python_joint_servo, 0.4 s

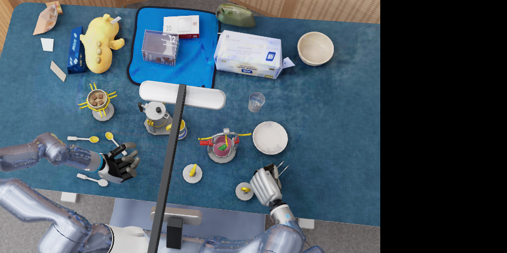R joints -24 -100 41 -87 16 -36 131, 281 -276 25, 39 -30 -87, 63 78 1, 22, tips -15 101 115, -32 123 136, -27 82 75, -44 82 67, -61 88 57. L joints -34 -57 -29 -113 76 -24 207, 304 164 111, 92 -32 -23, -25 -5 -97, 27, tips 32 94 114, 58 123 134, 54 83 87, 90 89 99, 80 91 59. Camera -82 -48 1505, 32 3 -95, 11 -99 0
right.servo_j([-0.425, -1.743, 0.708, -1.527, 0.271, -0.625, 2.293])
right.gripper.move(0.022)
right.move_thumb(-0.015, 0.101, 0.115)
right.move_index(-0.032, 0.123, 0.136)
right.move_middle(-0.027, 0.082, 0.075)
right.move_ring(-0.044, 0.082, 0.067)
right.move_little(-0.061, 0.088, 0.057)
left.servo_j([-0.598, -0.994, -0.500, -1.973, 1.333, -0.425, 3.618])
left.gripper.move(0.027)
left.move_thumb(0.032, 0.094, 0.114)
left.move_index(0.058, 0.123, 0.134)
left.move_middle(0.054, 0.083, 0.087)
left.move_ring(0.090, 0.089, 0.099)
left.move_little(0.080, 0.091, 0.059)

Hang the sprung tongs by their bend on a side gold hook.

right.servo_j([-0.310, -1.645, 0.793, -1.694, 0.456, -0.446, 2.532])
right.gripper.move(0.021)
left.gripper.move(0.034)
left.move_thumb(0.031, 0.094, 0.113)
